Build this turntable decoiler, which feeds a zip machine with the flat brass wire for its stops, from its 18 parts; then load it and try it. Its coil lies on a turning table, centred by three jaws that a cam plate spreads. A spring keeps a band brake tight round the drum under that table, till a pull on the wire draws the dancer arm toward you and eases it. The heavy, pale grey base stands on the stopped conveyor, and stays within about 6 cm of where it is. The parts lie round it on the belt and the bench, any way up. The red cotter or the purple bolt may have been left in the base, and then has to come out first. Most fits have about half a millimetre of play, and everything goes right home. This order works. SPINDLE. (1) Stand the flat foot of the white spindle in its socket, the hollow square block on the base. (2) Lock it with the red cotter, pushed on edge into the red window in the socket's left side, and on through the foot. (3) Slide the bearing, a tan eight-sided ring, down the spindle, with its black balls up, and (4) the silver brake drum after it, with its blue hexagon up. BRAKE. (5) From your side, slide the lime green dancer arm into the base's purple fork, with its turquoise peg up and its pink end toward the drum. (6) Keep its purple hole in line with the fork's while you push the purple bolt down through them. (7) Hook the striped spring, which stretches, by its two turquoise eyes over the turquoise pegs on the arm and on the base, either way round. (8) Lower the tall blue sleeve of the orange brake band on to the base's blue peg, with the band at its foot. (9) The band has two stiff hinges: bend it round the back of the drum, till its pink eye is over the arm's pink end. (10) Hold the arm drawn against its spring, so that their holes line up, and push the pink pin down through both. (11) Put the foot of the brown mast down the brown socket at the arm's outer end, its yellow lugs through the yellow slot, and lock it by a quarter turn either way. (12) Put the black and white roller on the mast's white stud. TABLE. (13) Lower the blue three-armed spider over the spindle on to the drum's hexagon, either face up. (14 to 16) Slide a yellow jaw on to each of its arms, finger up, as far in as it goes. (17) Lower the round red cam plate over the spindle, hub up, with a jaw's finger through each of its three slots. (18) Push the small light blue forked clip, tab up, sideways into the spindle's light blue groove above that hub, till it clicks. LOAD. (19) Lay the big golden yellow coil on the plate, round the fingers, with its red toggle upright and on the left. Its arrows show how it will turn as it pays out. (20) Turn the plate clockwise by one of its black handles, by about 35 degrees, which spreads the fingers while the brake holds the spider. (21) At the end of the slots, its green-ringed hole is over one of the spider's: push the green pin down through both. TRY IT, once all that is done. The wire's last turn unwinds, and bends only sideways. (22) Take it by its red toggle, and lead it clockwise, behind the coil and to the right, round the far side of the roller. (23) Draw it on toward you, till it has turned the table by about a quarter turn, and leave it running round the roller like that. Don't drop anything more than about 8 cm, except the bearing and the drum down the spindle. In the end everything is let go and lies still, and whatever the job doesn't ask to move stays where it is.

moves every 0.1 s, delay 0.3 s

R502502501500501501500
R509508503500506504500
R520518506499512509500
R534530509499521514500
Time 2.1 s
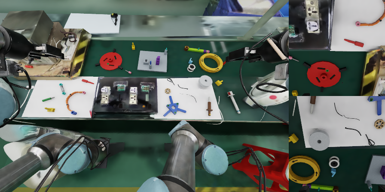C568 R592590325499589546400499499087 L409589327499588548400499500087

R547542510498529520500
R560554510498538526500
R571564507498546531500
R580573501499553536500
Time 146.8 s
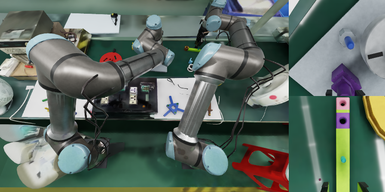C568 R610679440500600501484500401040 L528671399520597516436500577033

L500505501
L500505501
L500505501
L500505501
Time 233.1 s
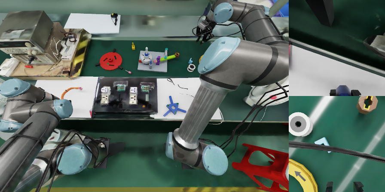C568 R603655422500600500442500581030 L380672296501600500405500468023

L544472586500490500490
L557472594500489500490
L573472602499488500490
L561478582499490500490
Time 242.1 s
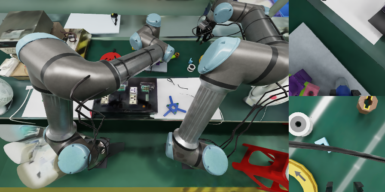C568 R603655422500600500442500581030 L513672388500600499425500434023

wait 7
L500502500500500501514
L500502500500500501507
L500502500500500501507
L500502500500500501507
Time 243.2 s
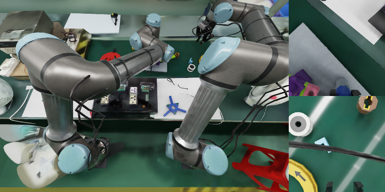C568 R603655422500600500442500581030 L513672388501600499425500434023

L500502500500500500507
hold
hold
hold
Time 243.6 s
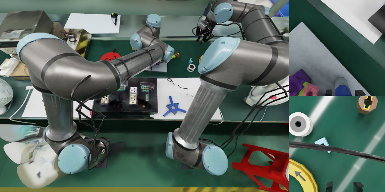C568 R603655422500600500442500581030 L513673388500600499425500434032

hold
hold
hold
hold
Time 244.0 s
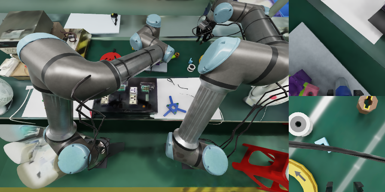C568 R603655422500600500442500581030 L513673388500600500425500434029

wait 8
R493502498498500504500
R478504492492500513500
R463505486488501522500
R461504484486501524500
R468503487489501519500
R479501491493501513500
R489500495496501507500
R495500498498501503500
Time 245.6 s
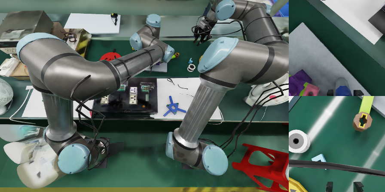C568 R596656420486599492442499582030 L513673388500600500425500434029

R498501499
hold
hold
hold
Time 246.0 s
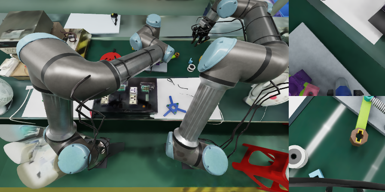C568 R592656418478597488443498582030 L513673388500600500425500434029

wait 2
R496503499499500503500
R484512495495501510500
R468522489490503520500
R451530484484507531500
R438532482479511540500
R433529484476515545500
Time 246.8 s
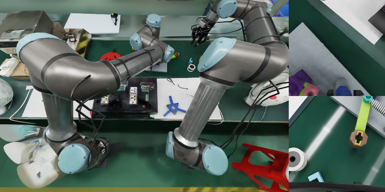C568 R591658417475596486444498583030 L513673388500600500425500434029

R436522490476518545500
R445514497478518540500
R459508501483516531500
R474503503489511520500
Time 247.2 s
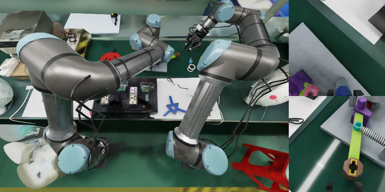C568 R577665413447581474451495587030 L513673388500600500425500434029

R486501503493507512500
R493500502497503506500
R497500501498502503500
hold
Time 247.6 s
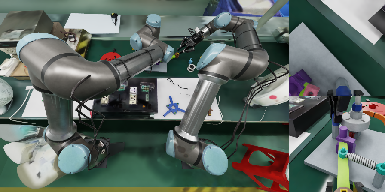C568 R566668412424558472464498593030 L513673388500600500425500434029

hold
hold
hold
hold
